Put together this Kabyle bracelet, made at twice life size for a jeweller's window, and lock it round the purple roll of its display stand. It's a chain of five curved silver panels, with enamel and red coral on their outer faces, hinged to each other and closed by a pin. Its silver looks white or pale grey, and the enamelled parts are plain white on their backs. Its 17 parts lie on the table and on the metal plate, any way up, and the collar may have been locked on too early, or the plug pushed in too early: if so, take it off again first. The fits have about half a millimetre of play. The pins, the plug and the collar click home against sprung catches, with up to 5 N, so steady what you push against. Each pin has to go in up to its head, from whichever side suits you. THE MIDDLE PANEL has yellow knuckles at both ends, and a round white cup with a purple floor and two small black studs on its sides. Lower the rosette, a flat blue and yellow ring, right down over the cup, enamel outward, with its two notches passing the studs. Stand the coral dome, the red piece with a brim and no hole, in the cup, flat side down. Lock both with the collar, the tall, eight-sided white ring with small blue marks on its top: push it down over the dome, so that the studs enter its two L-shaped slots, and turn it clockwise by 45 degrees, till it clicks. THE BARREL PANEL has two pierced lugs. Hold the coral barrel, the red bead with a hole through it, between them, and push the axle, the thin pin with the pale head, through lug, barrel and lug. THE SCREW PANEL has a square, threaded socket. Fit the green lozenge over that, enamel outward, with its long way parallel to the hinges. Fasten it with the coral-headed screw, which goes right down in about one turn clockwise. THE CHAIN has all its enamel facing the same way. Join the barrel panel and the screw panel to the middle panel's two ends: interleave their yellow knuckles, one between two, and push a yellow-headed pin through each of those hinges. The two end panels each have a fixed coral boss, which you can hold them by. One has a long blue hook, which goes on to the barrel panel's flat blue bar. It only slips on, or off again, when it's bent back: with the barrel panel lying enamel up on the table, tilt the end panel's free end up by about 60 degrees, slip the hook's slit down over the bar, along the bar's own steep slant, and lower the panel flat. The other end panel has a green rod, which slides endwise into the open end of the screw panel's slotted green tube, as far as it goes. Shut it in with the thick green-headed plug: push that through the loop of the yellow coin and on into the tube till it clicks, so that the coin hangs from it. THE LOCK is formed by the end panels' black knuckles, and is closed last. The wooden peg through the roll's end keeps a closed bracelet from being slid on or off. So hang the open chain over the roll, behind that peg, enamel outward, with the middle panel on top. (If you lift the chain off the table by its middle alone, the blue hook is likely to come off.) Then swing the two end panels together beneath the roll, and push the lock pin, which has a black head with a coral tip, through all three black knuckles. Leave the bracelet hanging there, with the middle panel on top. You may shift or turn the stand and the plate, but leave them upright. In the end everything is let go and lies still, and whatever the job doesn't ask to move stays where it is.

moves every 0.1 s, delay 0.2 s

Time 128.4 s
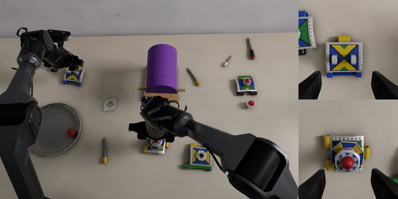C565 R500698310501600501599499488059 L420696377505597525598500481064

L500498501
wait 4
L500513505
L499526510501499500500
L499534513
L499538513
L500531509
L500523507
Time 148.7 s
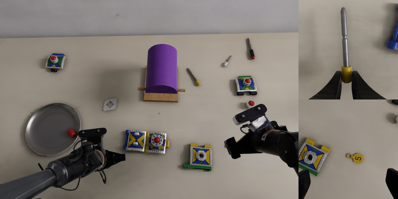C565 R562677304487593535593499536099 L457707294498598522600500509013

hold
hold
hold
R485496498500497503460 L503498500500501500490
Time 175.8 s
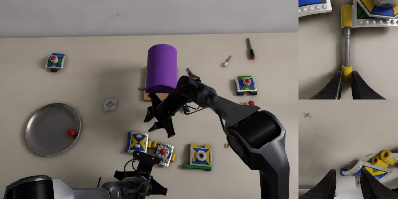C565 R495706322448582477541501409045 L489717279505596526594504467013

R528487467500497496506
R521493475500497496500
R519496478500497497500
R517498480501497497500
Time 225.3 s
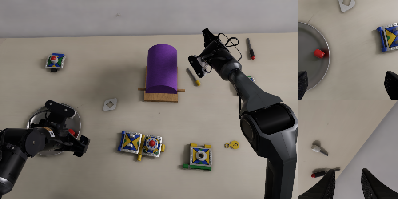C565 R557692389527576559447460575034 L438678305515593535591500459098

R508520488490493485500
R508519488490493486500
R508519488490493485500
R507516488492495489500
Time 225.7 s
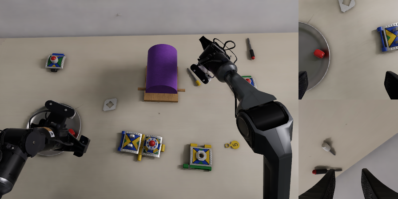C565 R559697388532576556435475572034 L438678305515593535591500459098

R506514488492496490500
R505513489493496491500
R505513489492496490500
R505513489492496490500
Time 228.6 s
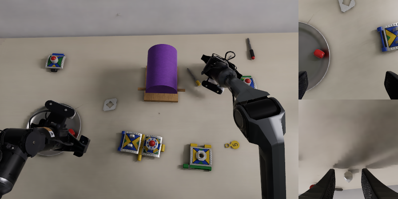C565 R569717389537578551418501558034 L438678305515593535591500459098

R502498507502500501466
R502498506502500501466
R502499505502500501481
R501499503
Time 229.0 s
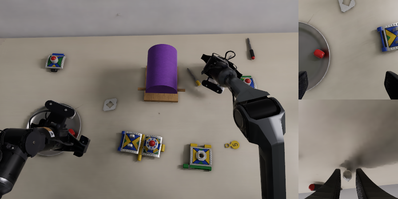C565 R569716390537577552418500558000 L438678305515593535591500459098

R500499502
hold
R500488500
R500477500
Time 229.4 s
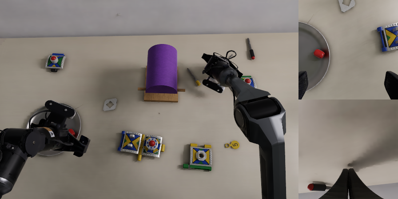C565 R569716390536577552418500557000 L438678305515593535591500459098

R500467500
R500461499
R501471498
R501484496
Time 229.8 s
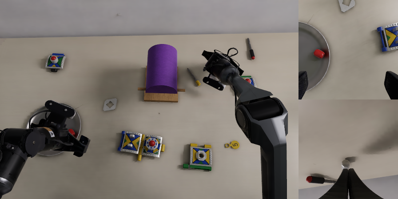C565 R569709391535576554417498556000 L438678305515593535591500459098

R501494496
R501497496
R501497496
R501497496
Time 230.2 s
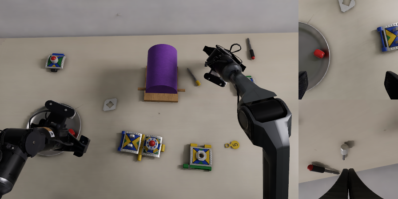C565 R569706391535576554417498556000 L438678305515593535591500459098

R501497497
R500498498
hold
hold
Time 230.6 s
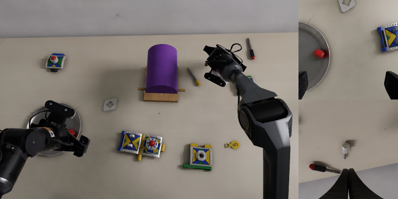C565 R569705391536577553418498557000 L438678305515593535591500459098

hold
R500501500500500500534
R500501500500500500534
R500500500500500500524
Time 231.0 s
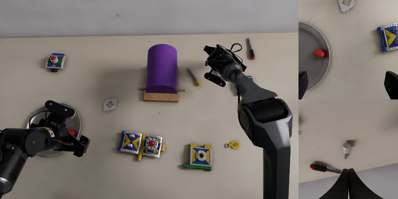C565 R569705391536577553418499557010 L438678305515593535591500459098

hold
hold
hold
hold
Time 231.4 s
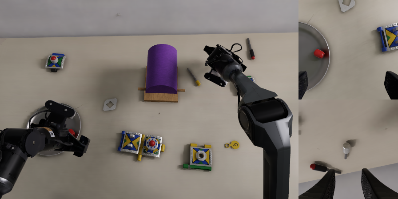C565 R569705390536577553418499557034 L438678305515593535591500459098

R494500494500502500500
R490501490500504500500
R488501488500505500500
R487500489500504499500
R489499491501504499500
R492499492501503499500
R493500493501503499500
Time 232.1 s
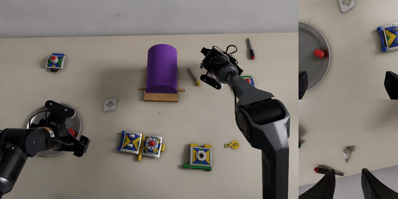C565 R566705387539577551421499562034 L438678305515593535591500460098

R493500494
R493500494500503499500
R494499495
R496499497
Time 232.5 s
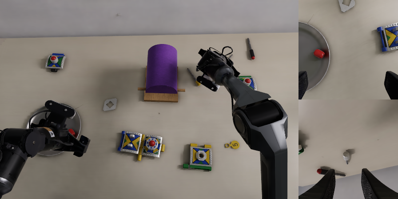C565 R564705385540577550423499564034 L438678305515593535591500460098

R497499499
R498499500
R498499500
R498499501
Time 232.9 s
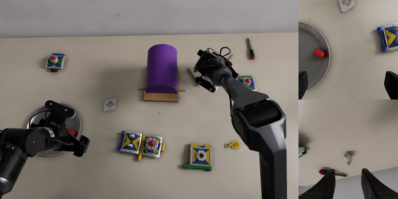C565 R563705384541577549424499565034 L438678305515593535591500460098

hold
hold
hold
hold
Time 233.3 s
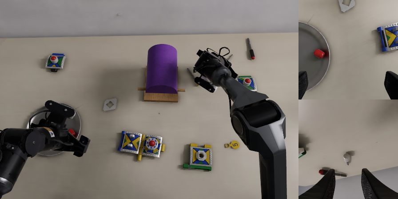C565 R563705384541577549424499565034 L438678305515593535591500460098

R508510509500498500500
R516519517500496500500
R515520517500496500500
R519524520500496500500
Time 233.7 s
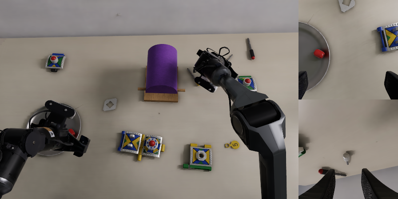C565 R564706385542576549424499565034 L438678305515593535591500460098

R520526522500495500500
R514519518500496500500
R511516514500497500500
R507512511
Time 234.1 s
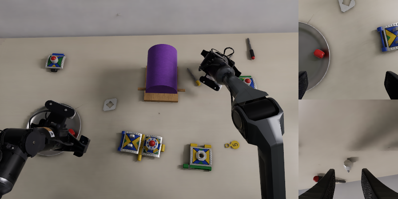C565 R570714391540577551422500562034 L438678305515593535591500460098

R505509508
R504507505
R503504503
R503503503
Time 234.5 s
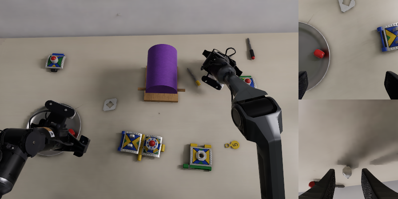C565 R571716392540576551422500562034 L438678305515593535591500460098

R503503503500499501466
R503503503500499501466
R502503502500499500481
R501503501499499500490
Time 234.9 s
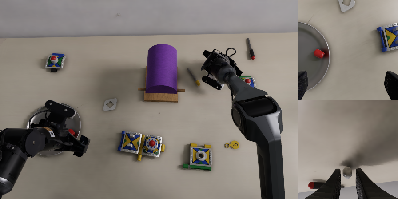C565 R571716393539576551421500562011 L438678305515593535591500460098

R500503500499500500490
R500502500499500500490
R500491498
R500480498
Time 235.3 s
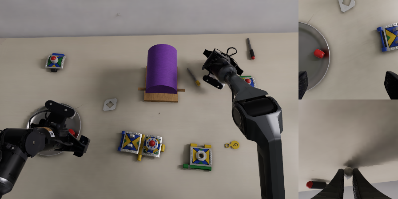C565 R571716394539576552420500561011 L438678305515593535591500460098

R500470498
R500460499
R501467500
R501478499
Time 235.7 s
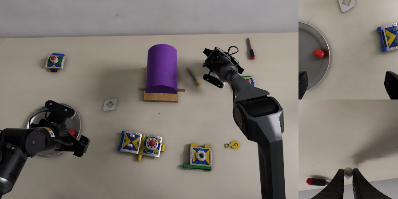C565 R571711394538577551420500560011 L438678305515593535591500460098

R501489498
R501493498
R501493498
R501493498
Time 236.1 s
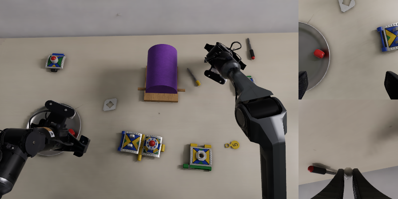C565 R571707394538577551420500560011 L438678305515593535591500460098

R501493499
R500496499
R500498499
hold
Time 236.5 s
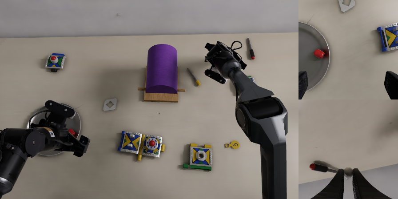C565 R571706394539577551421500561011 L438678305515593535591500460098

hold
hold
hold
L497503505495494498460
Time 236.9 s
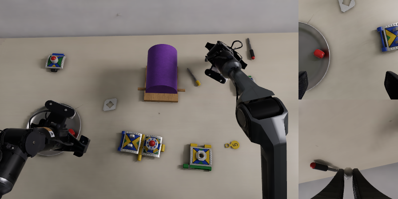C565 R571705394539577551421500561011 L438678305515593535591500460098

L494506509491487497460
L492508513487483496460
L492509514486480496466
L491511514485480496479
